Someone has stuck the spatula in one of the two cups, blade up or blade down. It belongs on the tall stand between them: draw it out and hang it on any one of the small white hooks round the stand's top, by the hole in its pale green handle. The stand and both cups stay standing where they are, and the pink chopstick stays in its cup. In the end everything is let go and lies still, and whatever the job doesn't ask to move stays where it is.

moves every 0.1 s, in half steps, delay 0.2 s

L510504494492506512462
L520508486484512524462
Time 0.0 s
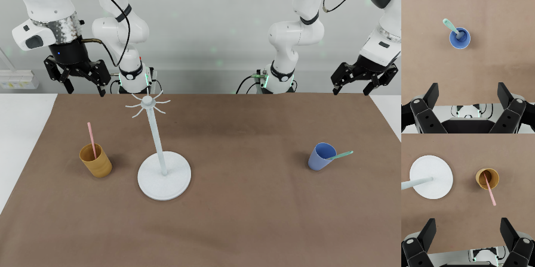C555 R423623370499600491401500513088e412580492 L611630379500600504400500502088e613581493

L532520482476518534464
L540530486472520538479
L542540496470520538494
L536546500468520538500
L532554502466520538500
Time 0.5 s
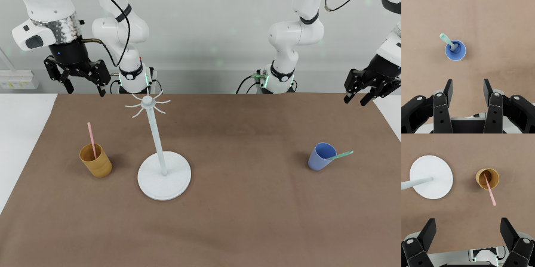C555 R423623370499600491401500513088e412580492 L616634373484599495402485512050e615581495

L530562502464520536500
L530570502462520536500
L528574502462518534500
L526576500460516534500
L526576500460516534500
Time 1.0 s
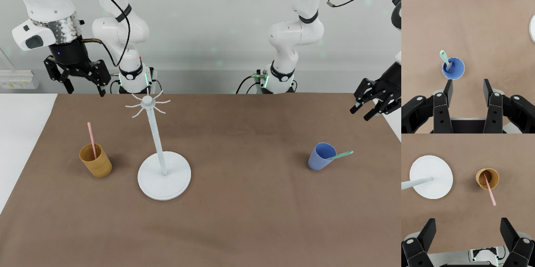C555 R423623370499600491401500513088e412580492 L624645370460589479411466529050e617581499

L524578496458514532500
L526582490458514530500
L524586484458512530500
L524588480458512528500
L520584480458510528500
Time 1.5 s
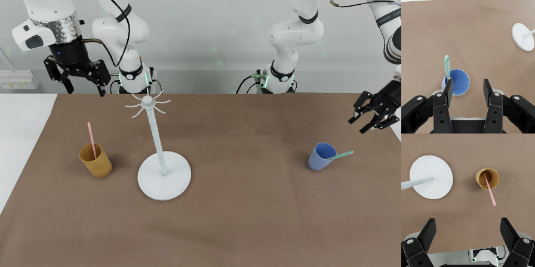C555 R423623370499600491401500513088e412580492 L629660369439570464423457548050e620581497

L514574482462510526500
L510552486470508520500
L506540486472506518500
L502528486472506518500
L500522488472504518500
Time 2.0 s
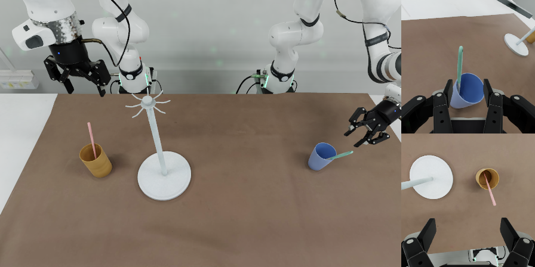C555 R423623370499600491401500513088e412580492 L632675367426550455433459562050e624584486

L502520490476504516500
L502518492478502514500
L500514490480502514500
L500510490480502512500
L498510490478502512500
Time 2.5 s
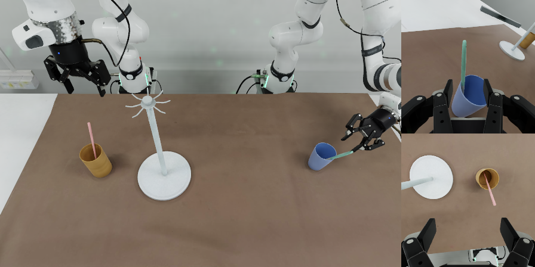C555 R423623370499600491401500513088e412580492 L631681366421537451439462569050e627587479

L500512490478502514500
L500508490482500510500
L502504492488500508500
L504498490492500504500
L502492490494500504500
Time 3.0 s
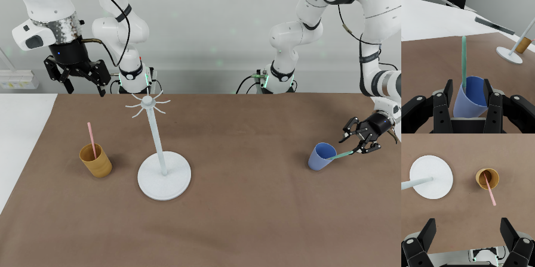C555 R423623370499600491401500513088e412580492 L631684365418527449442465574050e629590475

L504490490494500502500
L504490490494500502500
L504492492
L502496494
L500500496
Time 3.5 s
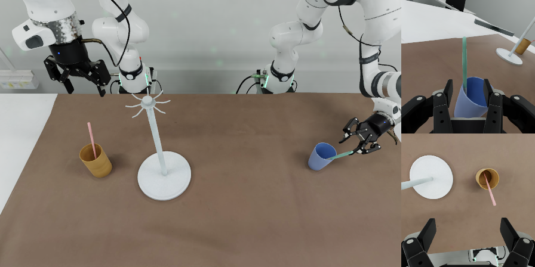C555 R423623370499600491401500513088e412580492 L631683365418525449443466575050e630590474

L498504496
L498504498
hold
hold
hold
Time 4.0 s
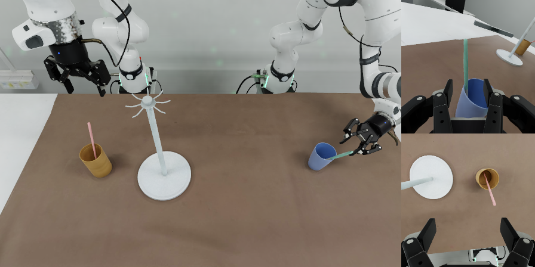C555 R423623370499600491401500513088e412580492 L631683364418524448443467575050e630591473

hold
L484502492
L470506482
L468508482
L466514480
L470518480
L472518480
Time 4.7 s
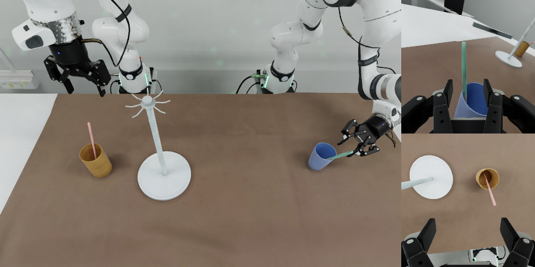C555 R423623370499600491401500513088e412580492 L628683362417523449444466576050e630591472

L474516482
L480514484
L482512486
L484512486
L484514486
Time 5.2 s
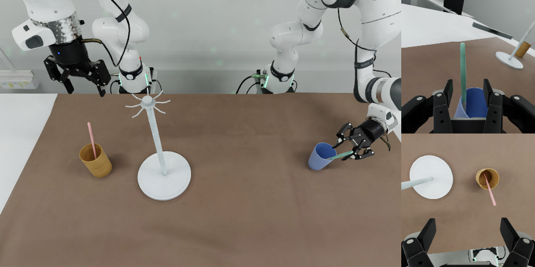C555 R423623370499600491401500513088e412580492 L623684360417523449444466576050e629591471

L482514484
L486514486
L490512490
L494510492
L496508494
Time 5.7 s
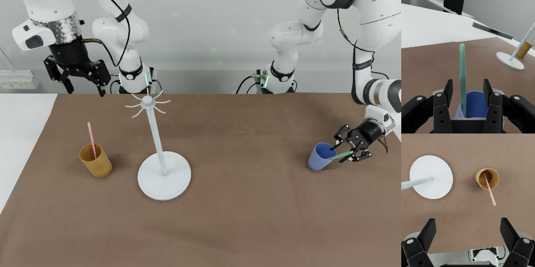C555 R423623370499600491401500513088e412580492 L621685358417523449444466576050e628592470

L496508494
L496508494
L496506496
L498504498
hold
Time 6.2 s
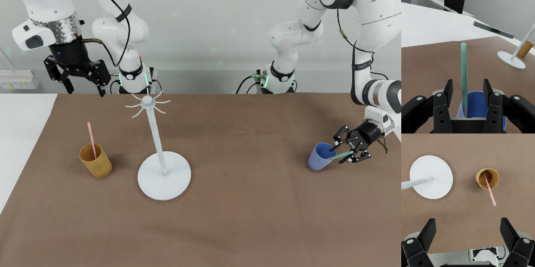C555 R423623370499600491401500513088e412580492 L620686358418524449443466575050e628592470

hold
L504498502
hold
hold
hold
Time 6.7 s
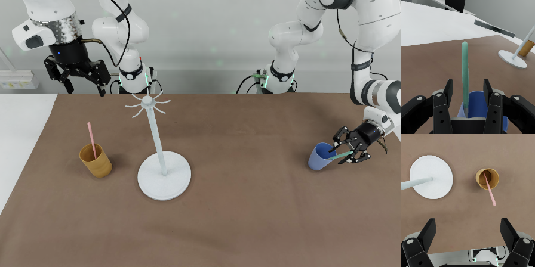C555 R423623370499600491401500513088e412580492 L620686357418525448443467575050e628592470

hold
L498498502500500502460
L500498502500500502460
L500498502500500502460
L500498502500500502468
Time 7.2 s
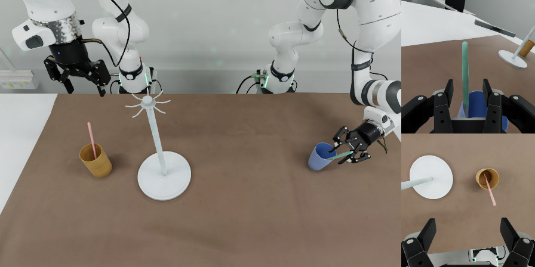C555 R423623370499600491401500513088e412580492 L620686357418525448443467575041e628592470

L498498502500500502482
L498498502500500502491
L498500502500500500491
L500500502500500500491
hold
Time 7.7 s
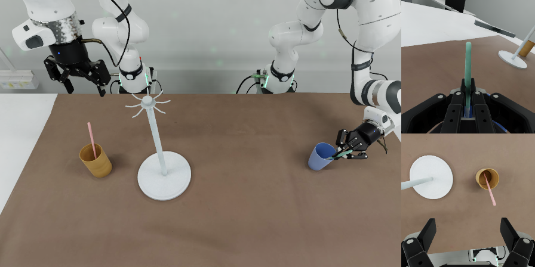C555 R423623370499600491401500513088e412580492 L620686357418524448443467575009e627591471

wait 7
L502468500
L504438498
L504406496
L506384496
L506376498
L504380502
L504386504506502496492
L504392504506502496492
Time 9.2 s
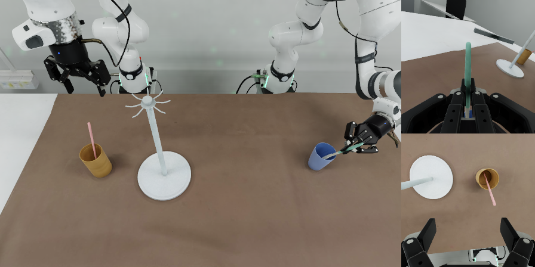C555 R423623370499600491401500513088e412580492 L621671355418522447442467575009e626588477

L468402514506510496492
L432410522504518494492
L418434526504520494492
L422458522506516494492
L440476520506510494492
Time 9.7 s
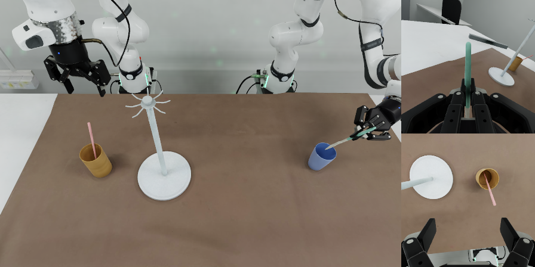C555 R423623370499600491401500513088e412580492 L617652356416521450446467577009e624584485

L456490518506506494492
L468496518506504494492
L474496518506502494492
L480496518506502494492
L480496516506502494492
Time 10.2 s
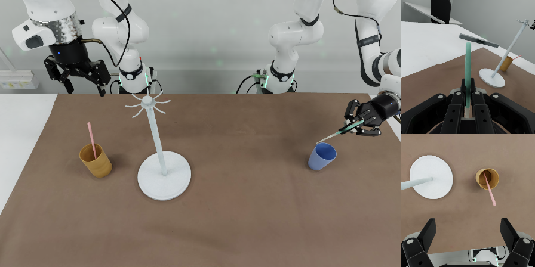C555 R423623370499600491401500513088e412580492 L607647358413520455451467580009e622583488

L480496516506500492492
L478496516506500492492
L476496516504500492492
L482496516504500492492
L488498514504500494492
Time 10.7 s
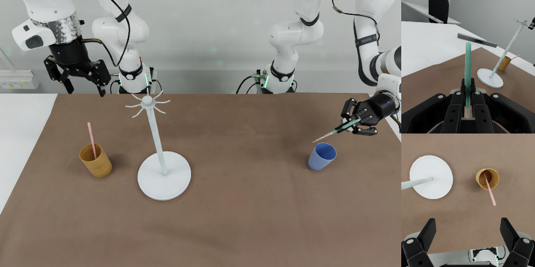C555 R423623370499600491401500513088e412580492 L604646358412520456452466581009e621583489

L494498512506500494492
L496500512506500494492
L496500510506500494492
L496500510504500494492
L496500510504500494492
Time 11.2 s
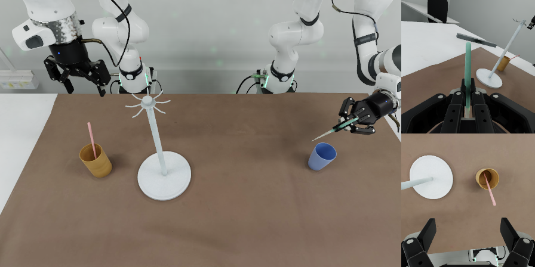C555 R423623370499600491401500513088e412580492 L603646359412520457452466581009e621583490

L496498508
L498498506
hold
hold
L502504498
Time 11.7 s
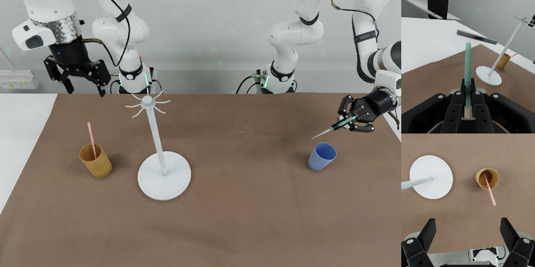C555 R423623370499600491401500513088e412580492 L602645360413524457451466580009e620582492

L502504498
L502502498
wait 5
L472498504500504500492
L444492512500508500492
L416488518500512500492
L430488518500508500492
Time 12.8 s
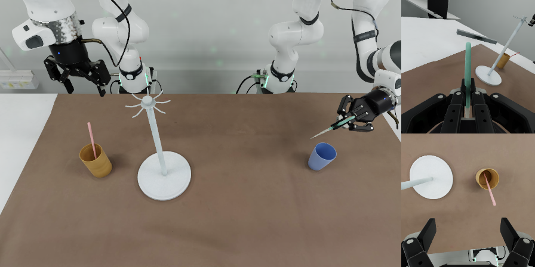C555 R423623370499600491401500513088e412580492 L601645361413524458452466581009e620582492

L426486522500506500492
L422482524500504502492
L410480528500504502492
L430480524
L426478522500502504492
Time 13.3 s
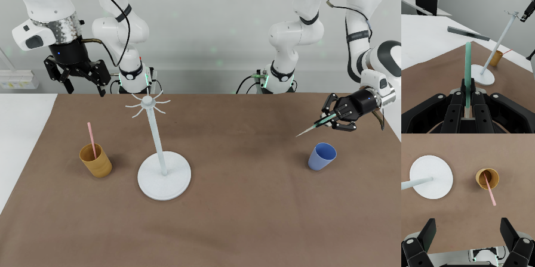C555 R423623370499600491401500513088e412580492 L588645363410525464457466584009e618582494

L422476522498500506492
L410476522498500508492
L428478518500498508492
L426478520500500506492
L424476520500500506492
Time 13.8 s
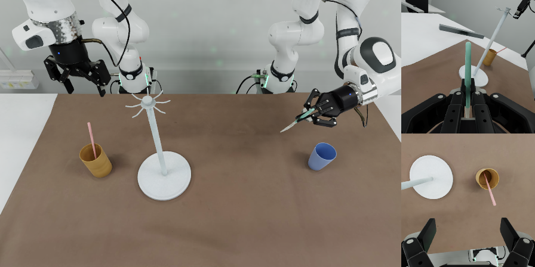C555 R423623370499600491401500513088e412580492 L573644367409525468461467586009e616581497

L412474522500500508492
L430476516500498508492
L426476518500498506492
L422476520500498506492
L410474522500500508492
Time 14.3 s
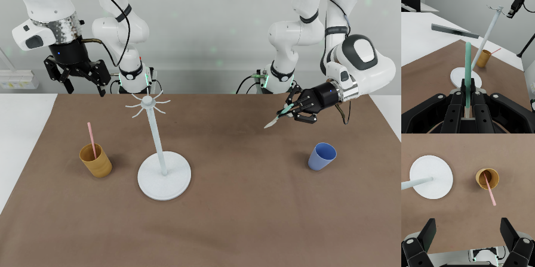C555 R423623370499600491401500513088e412580492 L559642370408525471464466587009e614580500

L430476518500500508492
L428478520500500506492
L426476518500498506492
L412474520500500508492
L430476518500498508492
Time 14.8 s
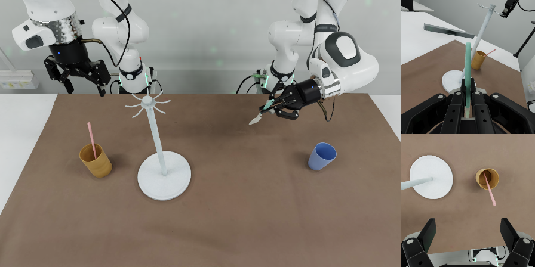C555 R423623370499600491401500513088e412580492 L546641373407525474466467588009e612580502

L426476518500500506492
L424474516502500506492
L412472516502500508492
L430472510502498508492
L426470508500500508492
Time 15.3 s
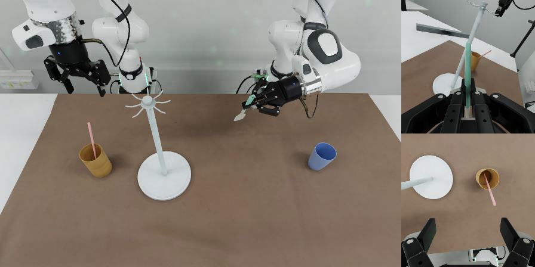C555 R423623370499600491401500513088e412580492 L532640377406525476468467589009e610580503

L420470508500500508492
L408468508500500508492
L424474502502500506492
L420476500502500506492
L416476496502502508492
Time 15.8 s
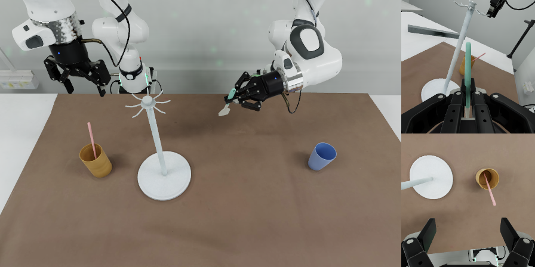C555 R423623370499600491401500513088e412580492 L519637381406524478470467590009e608580503

L402478496502502508492
L420484492504502508492
L414484490504502508492
L410484488504502510492
L398480490504502510492
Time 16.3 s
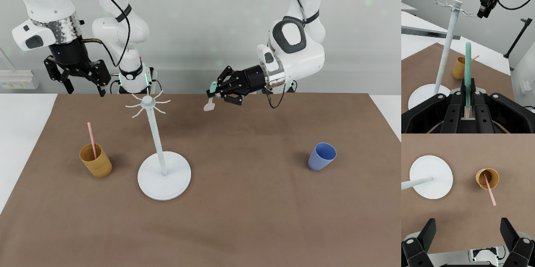C555 R423623370499600491401500513088e412580492 L505635384405525480473468591009e606580502

L414484488504500508492
L410484488504502508492
L406484488504502508492
L396482488504504508492
L414484486504502508492
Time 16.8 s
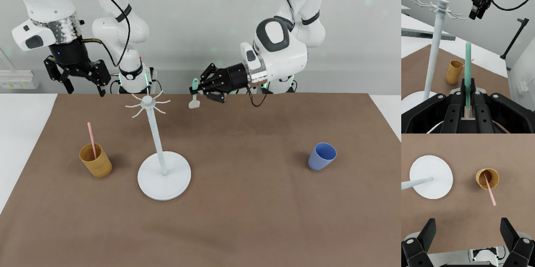C555 R423623370499600491401500513088e412580492 L492633386404524483476467591009e604581497

L410486484504502508492
L408486484504504508492
L402486484504504508492
L412488484504504508492
L422490476504506506492
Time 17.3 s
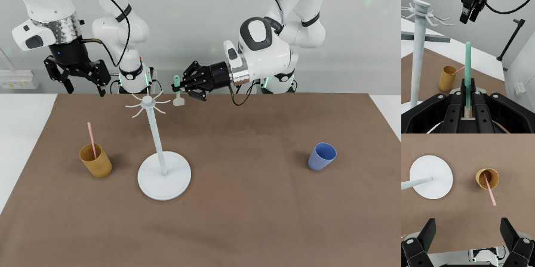C555 R423623370499600491401500513088e412580492 L478631387404523486479467592009e600583491

L432494470504506506492
L440494468504506504492
L446496468504506504492
L450498474502506502492
L456498478502506502492
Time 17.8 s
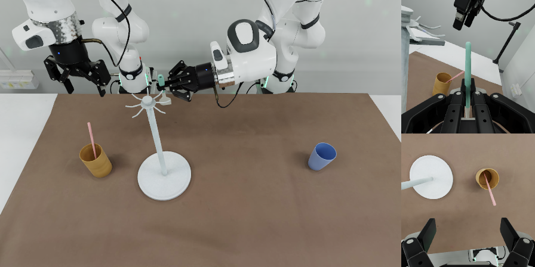C555 R423623370499600491401500513088e412580492 L468629386403521490483466593009e596586484

L464500482502504502492
L466500484504504502492
L466500484504504502492
L464500486504506502492
L464500486502506502492
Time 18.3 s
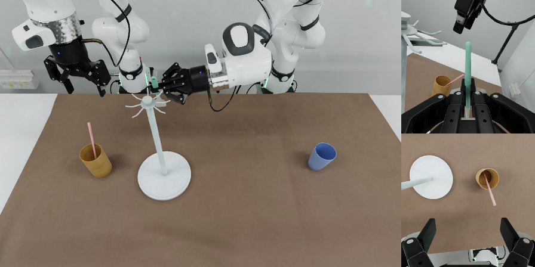C555 R423623370499600491401500513088e412580492 L464629383402520492485466593009e594588480

L468502488502504502492
L474502490
L478502492
L480502494
L482502494
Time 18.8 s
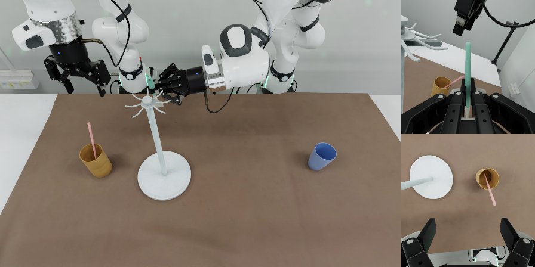C555 R423623370499600491401500513088e412580492 L462629382402520493486466593009e593589478

L482502494
L488504494
L494502494
L500500496
hold
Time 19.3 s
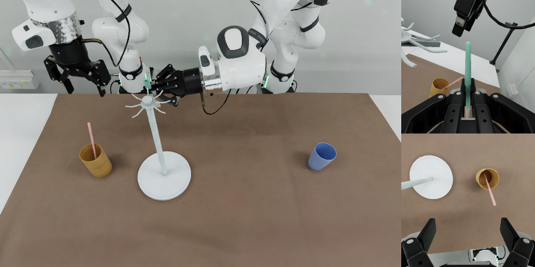C555 R423623370499600491401500513088e412580492 L459629382402520494488465593009e592590476

L504498502
L504498504
L504500504
L504500504
L504498504
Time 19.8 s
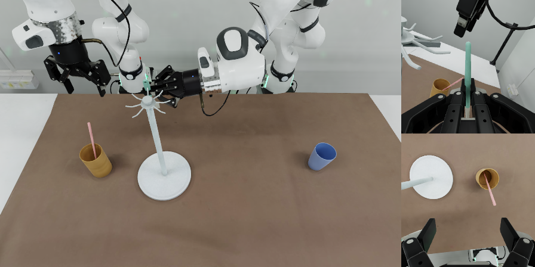C555 R423623370499600491401500513088e412580492 L459629381402520494488465593009e592591475

L504498504
L504498504
L504498504
L506500502
L508502500
L510504496
L510506494
L508506494
L506508496
L504508496
L502508496
L502508496
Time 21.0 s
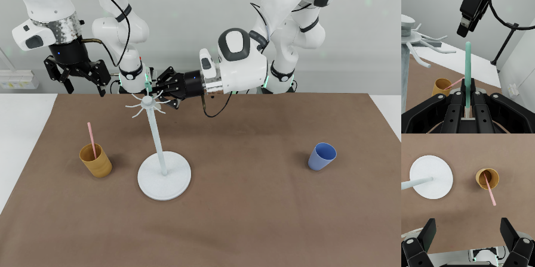C555 R423623370499600491401500513088e412580492 L460629380402520494487465593009e592591475

L502508496
L502508496
L500508496
L500506496
L500506496
L500506496
L500504496
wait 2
L498496500
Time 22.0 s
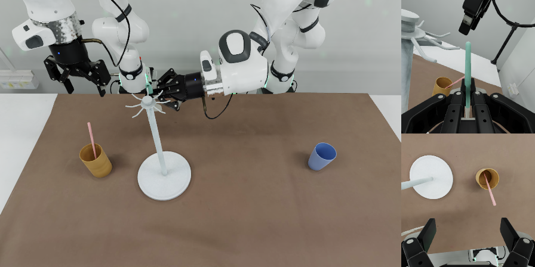C555 R423623370499600491401500513088e412580492 L461631379402520494487465593009e592591474

L498496500
L498496500
L498496500
hold
hold
hold
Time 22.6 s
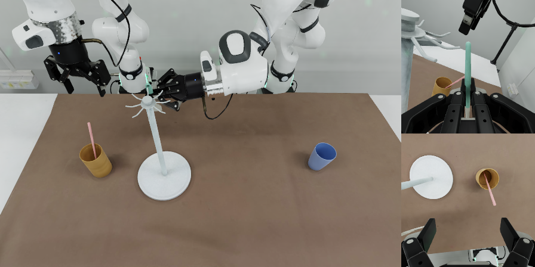C555 R423623370499600491401500513088e412580492 L461631379402520495488465593009e592591474

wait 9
L498502498
L496502496
L496504494
L496504494
L498504492
L498504492
L498502492
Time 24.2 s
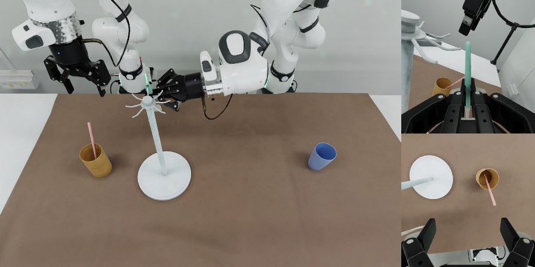C555 R423623370499600491401500513088e412580492 L460631379402520495488465593009e592591474

L498500494
L498500496
hold
hold
hold
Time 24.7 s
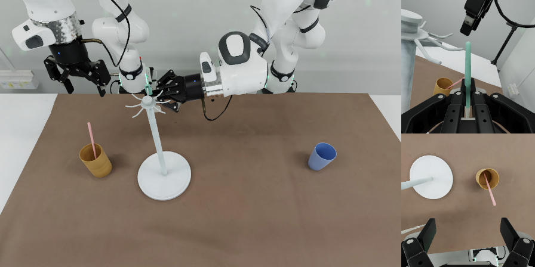C555 R423623370499600491401500513088e412580492 L460631378402520494488465593009e592592473

L500500496
L500502496
L500502496
L500502496
L500502496
L500502496
L502502496
L502502496
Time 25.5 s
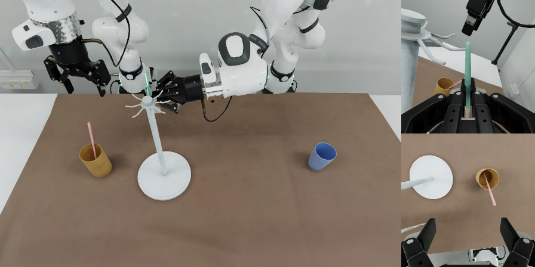C555 R423623370499600491401500513088e412580492 L460631377402520494488465593009e591592473

L502502494
L502502494
L502502496
hold
hold
hold
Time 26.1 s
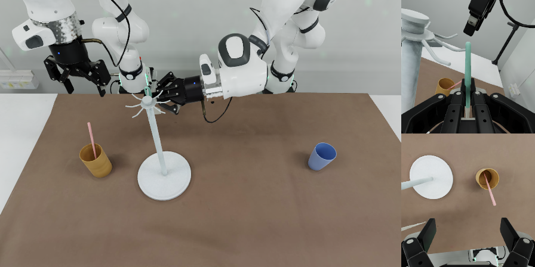C555 R423623370499600491401500513088e412580492 L460631376402520494488466593009e591593472

hold
L502502498
L504502496
L504502494
L502502494
L502502494
L500502494
L500502494
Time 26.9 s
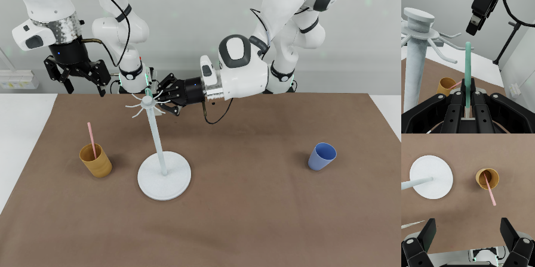C555 R423623370499600491401500513088e412580492 L461632375402520494487466593009e591593472

L500502494
L500502496
hold
hold
hold
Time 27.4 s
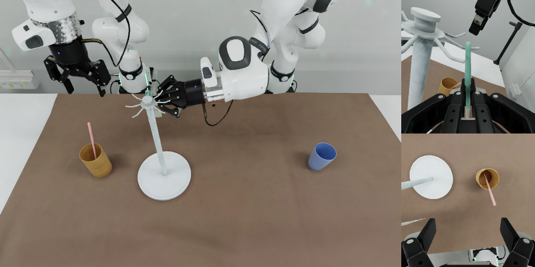C555 R423623370499600491401500513088e412580492 L461633374402520493487466593009e591593471

hold
hold
hold
hold
hold
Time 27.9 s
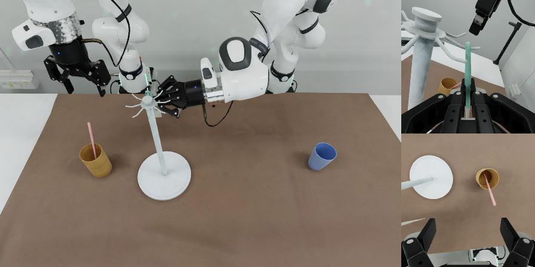C555 R423623370499600491401500513088e412580492 L461633374402520494487466593009e591594471

L500498502502498500516
L500498502502498500516
L500498502502498500516
L500498500500498500506
hold
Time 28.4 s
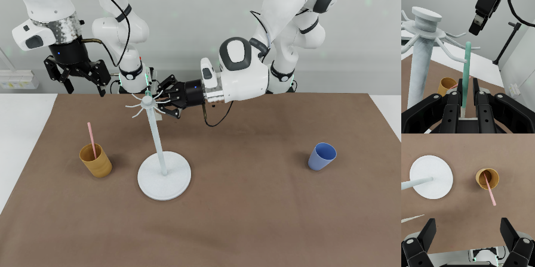C555 R423623370499600491401500513088e412580492 L461633374402520494488465593021e591594470

hold
hold
hold
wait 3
L500502496490498498500
L502506490480498496500
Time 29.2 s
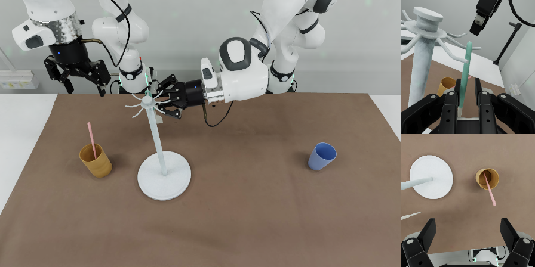C555 R423623370499600491401500513088e412580492 L461633374402520494487465593025e591594471

L502508486470498494500
L502508484462500494500
L502506482460500494500
L502506480460502494500
L502504480464502496500
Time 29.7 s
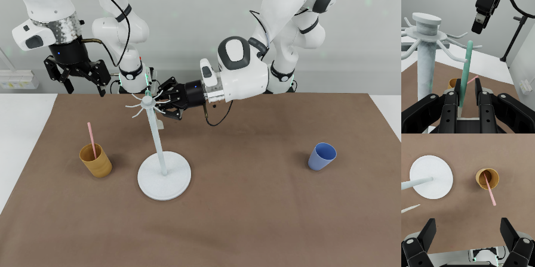C555 R423623370499600491401500513088e412580492 L461634371403522490485478596025e591594471

L500504482468502496500
L502504486478500498500
L504502490486500500500
L516500496492500500500
L528496500
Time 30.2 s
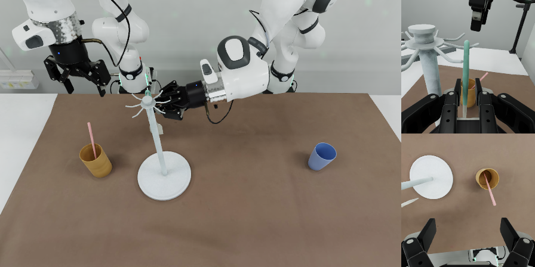C555 R423623370499600491401500513088e412580492 L462634369404523486485496599025e591594471

L552490502
L572486508
L590484526
L594484540
L588486548
